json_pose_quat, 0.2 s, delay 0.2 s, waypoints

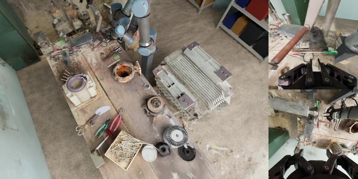R 374 -183 444, 52 -2 -85, 0 100 -3, 87. L 269 -71 61, 10 -58 -81, -99 -17 0, 23. Camera 883 993 1314, -31 -33 -89, -74 67 1
{"right": {"position": [0.374, -0.183, 0.444], "rotation": [0.271, -0.003, 0.963, -0.014], "gripper": 0.087}, "left": {"position": [0.269, -0.071, 0.061], "rotation": [0.200, 0.726, -0.614, 0.237], "gripper": 0.023}}

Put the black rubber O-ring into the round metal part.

{"left": {"position": [0.272, -0.082, 0.049]}}
